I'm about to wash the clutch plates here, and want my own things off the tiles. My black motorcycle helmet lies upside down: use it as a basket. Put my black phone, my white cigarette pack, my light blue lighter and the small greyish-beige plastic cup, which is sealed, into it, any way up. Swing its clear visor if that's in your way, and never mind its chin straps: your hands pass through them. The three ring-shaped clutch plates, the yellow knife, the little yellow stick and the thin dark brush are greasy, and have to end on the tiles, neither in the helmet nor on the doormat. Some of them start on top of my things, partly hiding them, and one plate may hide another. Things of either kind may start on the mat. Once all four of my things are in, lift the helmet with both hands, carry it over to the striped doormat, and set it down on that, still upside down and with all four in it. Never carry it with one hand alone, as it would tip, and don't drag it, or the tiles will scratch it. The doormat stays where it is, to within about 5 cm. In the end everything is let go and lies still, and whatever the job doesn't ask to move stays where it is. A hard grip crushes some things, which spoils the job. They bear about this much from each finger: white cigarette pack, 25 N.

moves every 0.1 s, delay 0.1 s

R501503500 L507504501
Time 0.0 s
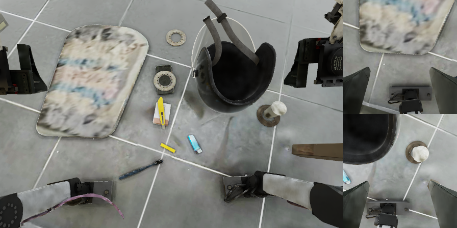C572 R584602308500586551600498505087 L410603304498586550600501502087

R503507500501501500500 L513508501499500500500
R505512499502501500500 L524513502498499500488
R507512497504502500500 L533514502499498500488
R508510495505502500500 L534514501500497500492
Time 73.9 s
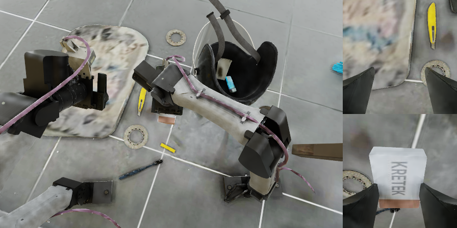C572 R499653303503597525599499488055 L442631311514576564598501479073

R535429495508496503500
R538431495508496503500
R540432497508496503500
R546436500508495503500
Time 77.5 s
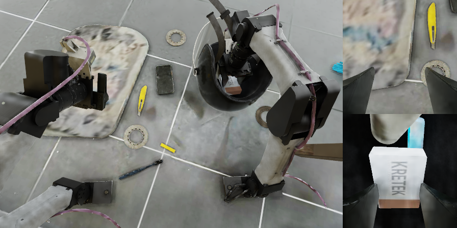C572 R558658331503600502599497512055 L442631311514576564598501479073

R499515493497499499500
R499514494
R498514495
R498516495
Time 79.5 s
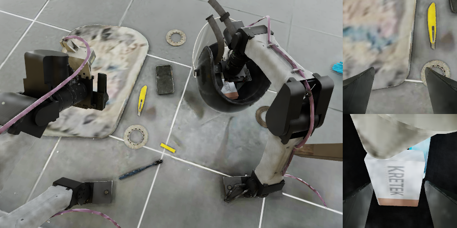C572 R558665329504600498599496513075 L442631311514576564598501479073

R499497501
R499496502
R498489501
R498481501
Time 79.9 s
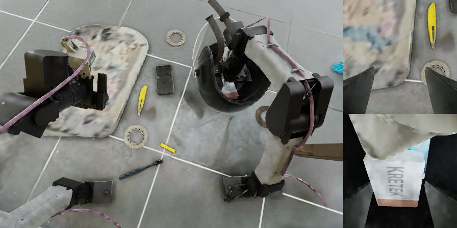C572 R558666329504600498599496513075 L442631311514576564598501479073

R498459503504501502500
R497439508509502503500
R495425510514503505500
R495418508517504506500
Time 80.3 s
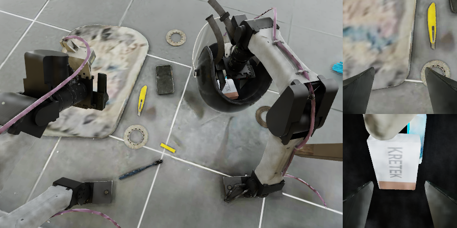C572 R558653329504600500599496513075 L442631311514576564598501479073

R493417501519505507500
R492420495520506508500
R483427486519506508500
R473433479519505509500
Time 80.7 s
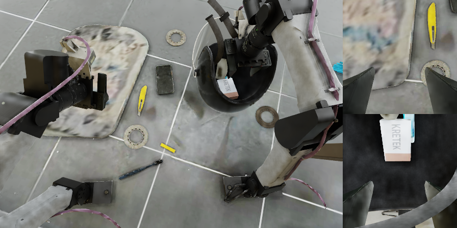C572 R557629328500598520599498510075 L442631311514576564598501479073

R463451478515504507511
R460465479511505506511
R460476483508506504507
R475485490505507503500
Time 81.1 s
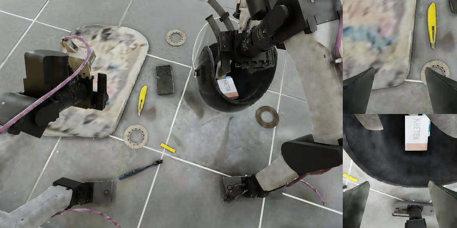C572 R544617320494595532599503512086 L442631311514576564598501479073

R475487492506507502500
R471488493506507501500
R461487491507506501500
R471488495506506502500
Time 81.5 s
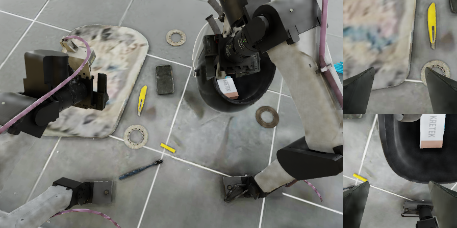C572 R533615317494593536599502511086 L442631311514576564598501479073

R472497499504507501500
R469505503503507500500
R460509503502506500500
R470508504502506500500
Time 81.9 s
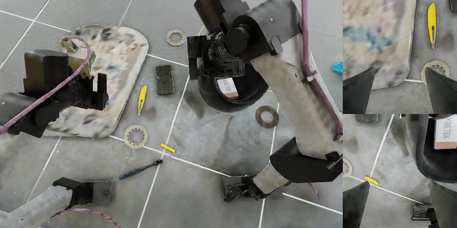C572 R522615315494592539599502510086 L442631311514576564598501479073

R474513510502507500500
R475516516502507500500
R468522520503505500500
R470529523502504500500
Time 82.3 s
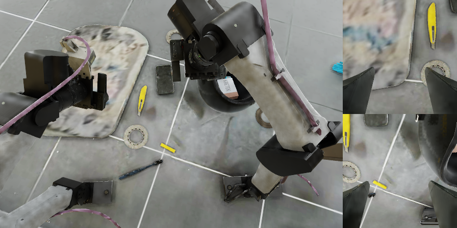C572 R513621318496591540600501507086 L442631311514576564598501479073

R475531525501504500500
R480531526501504500500
R485523520501504500500
R486524520501503501500
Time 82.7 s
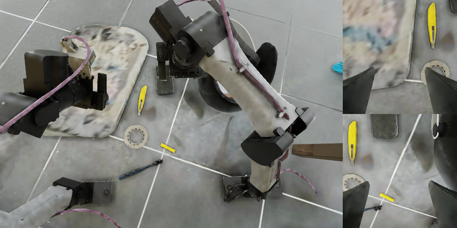C572 R506631325497591540600500507086 L442631311514576564598501479073

R486526523501503501500
R485533526500503500500
R490530521499503499500
R490529523
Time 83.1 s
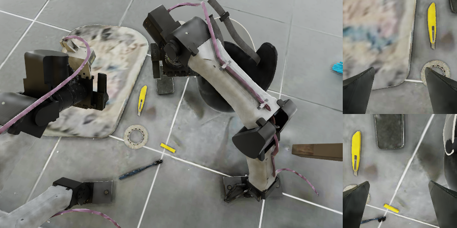C572 R501640330497592540600500507086 L442631311514576564598501479074

R489526526502503501500
R488531529
R493528523
R496527522
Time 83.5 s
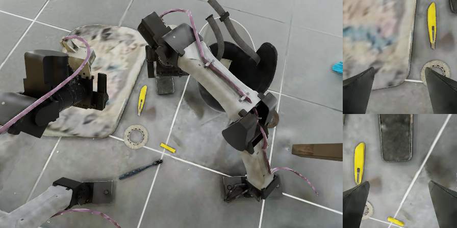C572 R496650336497591541600500507086 L442631311514576564598501479074

R497521523
R497520524501503501500
R499520522
R500519519
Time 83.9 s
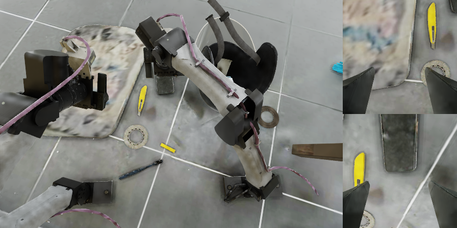C572 R494656340497591541600501506086 L442631311514576564598501479074

R501515516
R501512514
R500510515
R501511514
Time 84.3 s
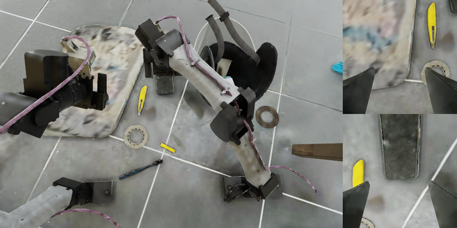C572 R493659342497591541600500506086 L442631311514576564598501479074

R502512514
R502512513
R503510512
R503507511
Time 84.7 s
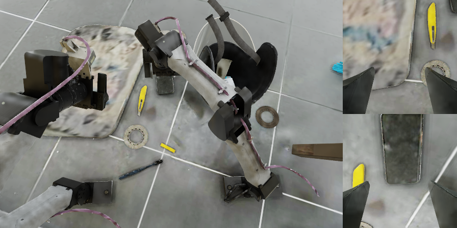C572 R492662344497591541600500506086 L442631311514576564598501479074

R504505510
R504506509
R504506509
R504506509
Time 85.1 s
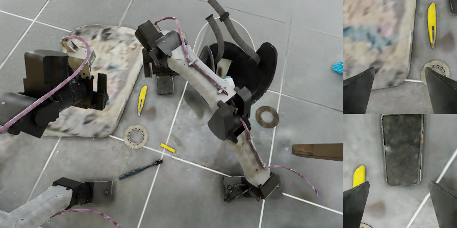C572 R492662344497591541600501505086 L442631311514576564598501479074

R504505507
R501502504
R499499502
R498499500
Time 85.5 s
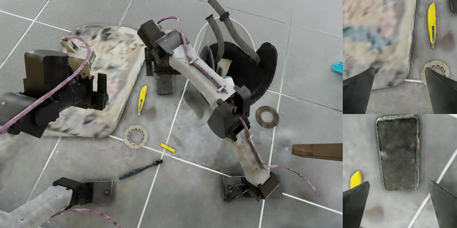C572 R493663346498591541600501504086 L442631311514576564598501479074

hold
hold
hold
hold
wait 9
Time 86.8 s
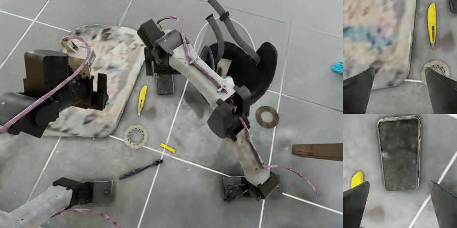C572 R493663346498591541600501504086 L442631311514576564598501479074

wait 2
R500505502501499500500
R501511504501498500500
R503518504500497500500
R503515506501496500500
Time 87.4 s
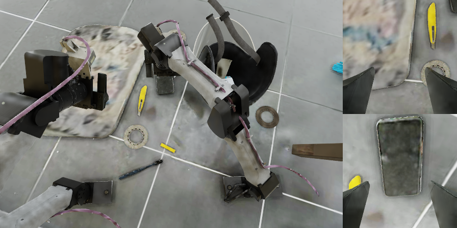C572 R492670347497591541600501505086 L442631311514576564598501479074

R504512506501496500500
R505503506
R505502506
R503501506
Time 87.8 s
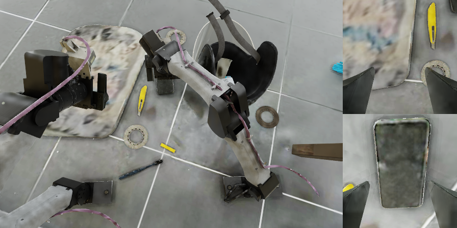C572 R493675348496591541600500508086 L442631310514576564598501479074

R503503506
R504505505
R504506504
R505506504
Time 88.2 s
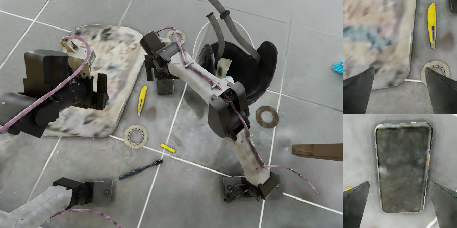C572 R492677349495591542600501508086 L442631311514576564598501479074

R505508504
R505509504
R505508503
R505507502
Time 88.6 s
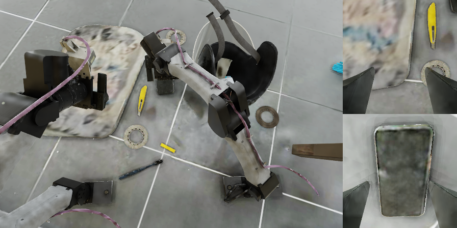C572 R492678349495590542600502508086 L442631311514576564598501479074

R505506503
R505505502
R505506502
R505505502
R505505502
R503505501
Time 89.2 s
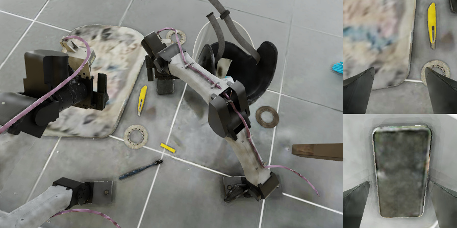C572 R493678350495590542600501508086 L442631311514576564598501479074

R501504500
R500503500
hold
R499498500
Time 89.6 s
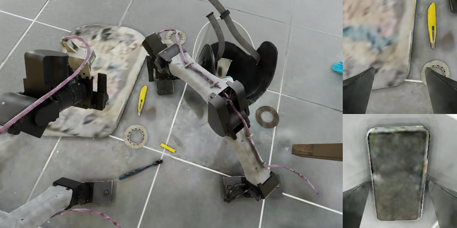C572 R494680350496591541600501508086 L442631310514576564598501479074

R499498500
R499498500
R499498500
R499498500
R499498500
hold
hold
R499498500
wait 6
R499500501
hold
hold
hold
R499506504
R499507505
R499508505
R500508504
R500509503499500500460
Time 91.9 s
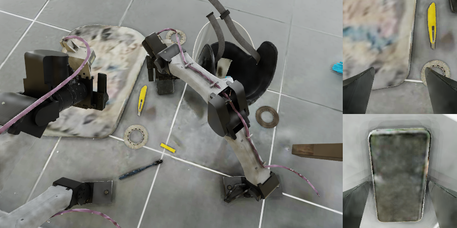C572 R493680350496591542600501508086 L442631310514576564598501479074

R500509503499500500460
R500509503499500500460
R501509502499500500460
R501509502499501500460
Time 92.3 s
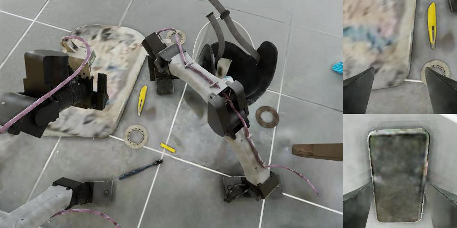C572 R493680351495590543600501509073 L442631310514576564598501479074

R501509501
R501509501
R502509499
R503508498
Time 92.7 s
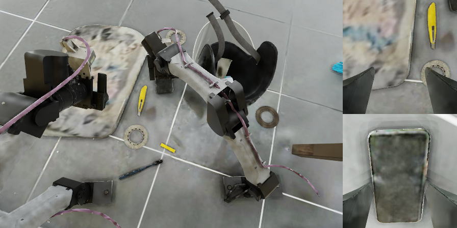C572 R492680351495590543600502509073 L442631310514576564598501479074

R500500500500500500490
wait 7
R500493500
R500485500
R502465496
R504444492502500500490
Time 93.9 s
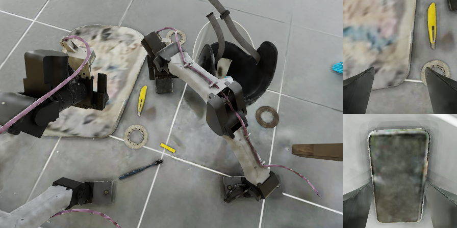C572 R493679350497591540600500509073 L442631310514576564598501479074

R505425489506500502490
R504410487511500504490
R502415490512500505490
R502428495511500505490
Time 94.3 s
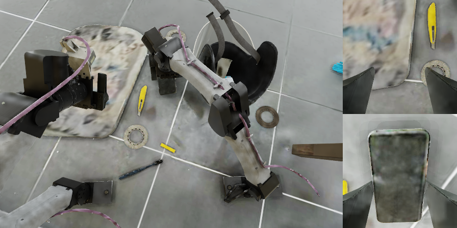C572 R496668347497592540600500509073 L442631310514576564598501479074

R506431487510500502490
R512428475508500500490
R510434478507500500490
R508419478511500503490
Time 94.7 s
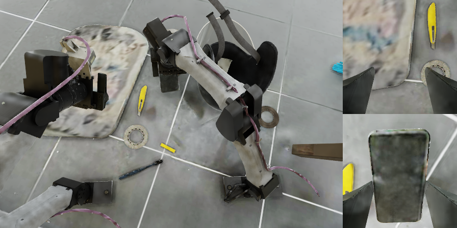C572 R498657343497591541600499509073 L442631310514576564598501479074

R511412475512500503490
R510425479511500503490
R513419478512500504490
R518416474511500503490
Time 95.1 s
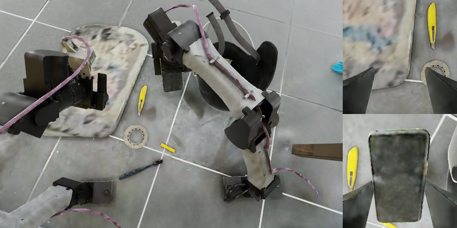C572 R501642337496590544599500510073 L442631310514576564598501479074

R515429478510501502490
R516420481513500505490
R524415477513500505490
R522427479512500504490
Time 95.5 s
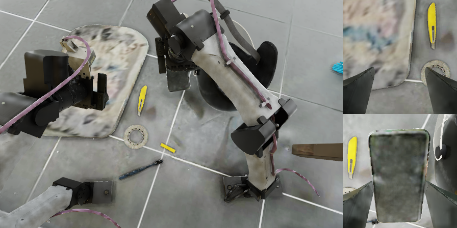C572 R507630331498590543599497510073 L442631310514576564598501479074

R531427484513500505490
R545431485511500503490
R540443486509500502490
R542449493510500504490
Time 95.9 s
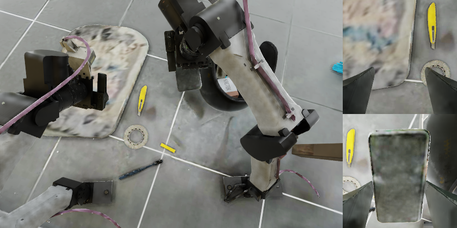C572 R515618328497588547600499509073 L442631310514576564598501479074

R543458493509498503490
R549464493506498502490
R539470492505498501490
R537477493505497501490
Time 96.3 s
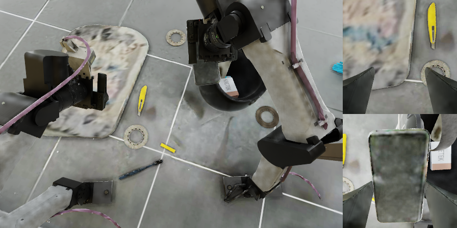C572 R528612330496587550600500507073 L442631310514576564598501479074

R538483493504496501490
R546484495503497502490
R536481493504497501490
R531487495505496501490
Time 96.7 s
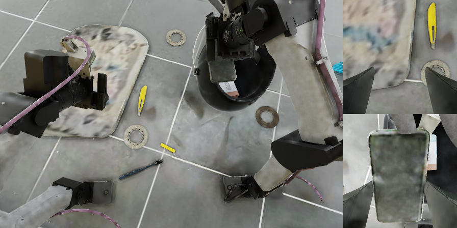C572 R540614332497588548600500506073 L442631310514576564598501479074

R529494498505496501490
R534501498503496501490
R532507500503497500490
R524512500503497500490
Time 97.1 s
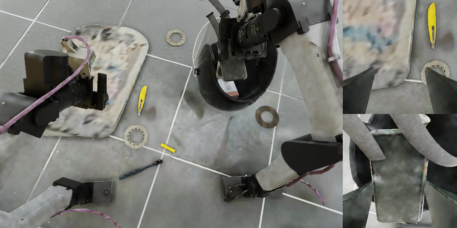C572 R549620336496588547600501507073 L442631310514576564598501479074

R517515499503496500490
R511504495504496500490
R509504494504497500490
R506507497506498500490
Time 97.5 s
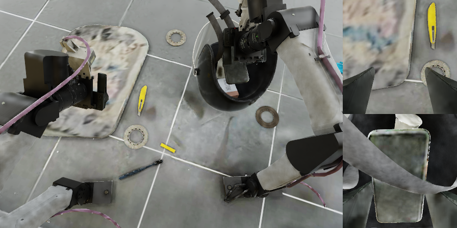C572 R553631339496589545600500508073 L442631310514576564598501479074

R507516497505499499490
R507507494503499499490
R506507493504499499490
R504509497506499500490
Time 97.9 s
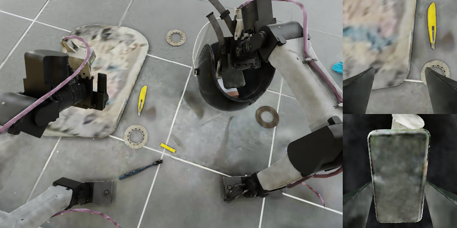C572 R554641341496589545600500509073 L442631310514576564598501479074

R504514494504499499490
R504509492503499499490
R504497495504499499490
R503495496504500499490
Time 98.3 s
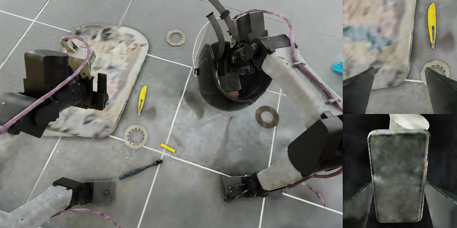C572 R554651340496590544600500509073 L442631310514576564598501479074

R503496498505500500490
R503498498504500500490
R503499496503500499490
R503499495
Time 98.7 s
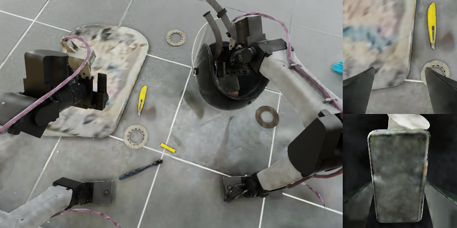C572 R554653341496588546600500509073 L442631310514576564598501479074

R503500495
R503501495
R503502494
R503501495
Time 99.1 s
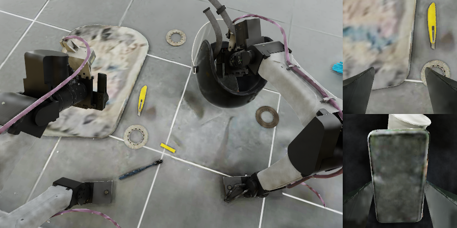C572 R554655342495588547600500509073 L442631310514576564598501479074

R504499495
R504498494
R504498494
R503498494
R503498494
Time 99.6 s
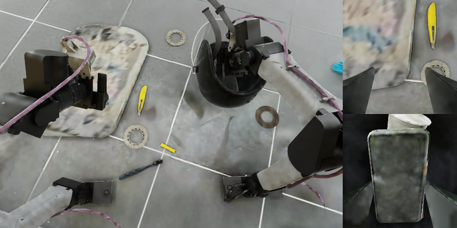C572 R554655342495588548600500509073 L442631310514576564598501479074

R504498494
R503497495
R503497496
R502497498
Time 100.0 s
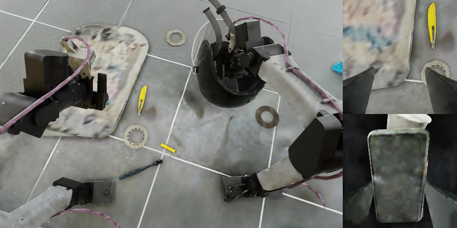C572 R554656341496588548600500510073 L442631310514576564598501479074

R502497499
R501497500
R501496500
R501497500
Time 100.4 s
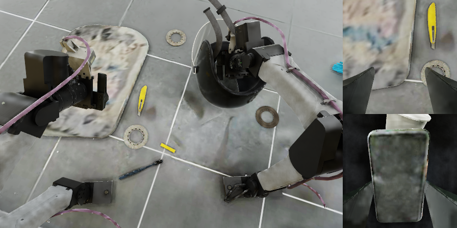C572 R555656340496588548600499510073 L442631310514576564598501479074

R500496501
R500496501
R500496501
R499497501
R499497502
R499497502
R499497502
R499497502
R499498501
R499498501
R499498501
R499498501
R499499501
hold
R499499501500499501514
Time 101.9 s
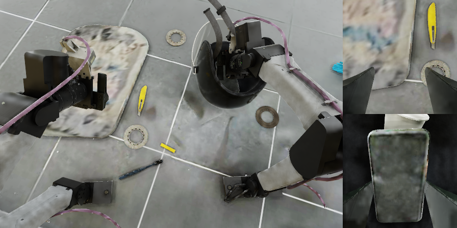C572 R555655340497588548600499509073 L442631310514576564598501479074

R499499501500500501511
R499499501500500501510
hold
hold
